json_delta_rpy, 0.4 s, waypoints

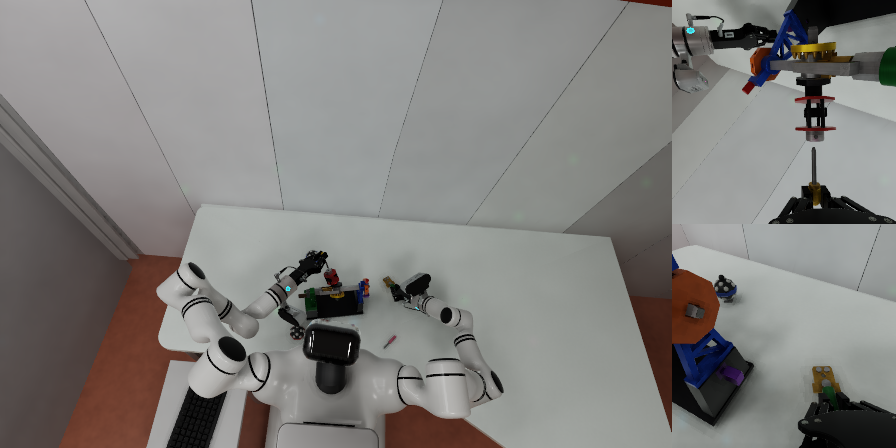R 403 -205 40, 53 43 -73, 60 -80 -3, 13. L 400 62 271, 78 -61 -15, 44 70 -56, 13. Camera -161 6 1423, 51 2 -86, 8 -100 3

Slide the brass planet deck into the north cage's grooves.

{"right": {"position": {"x": 41.9, "y": 55.0, "z": 99.3}, "rotation": {"roll": -6.2, "pitch": 10.2, "yaw": 9.0}, "grip": 0.00}, "left": {"position": {"x": 0.0, "y": -0.1, "z": 0.1}, "grip": 0.00}}
